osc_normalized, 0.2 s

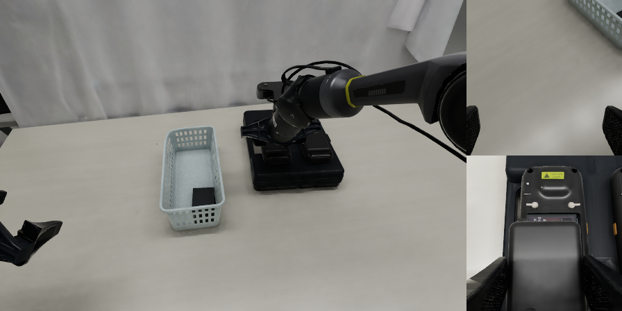R 461 -173 113, 58 0 -82, 0 -100 0, 56. L 252 254 172, 69 -20 -69, -46 -87 -20, 99. Camera -13 -37 516, 72 -6 -69, -9 -100 0

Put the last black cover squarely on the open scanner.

[-0.001, -0.001, -0.002, 0.000, 0.000, 0.000, -0.03, 0.000, 0.000, 0.000, 0.000, 0.000, 0.000, -1.00]
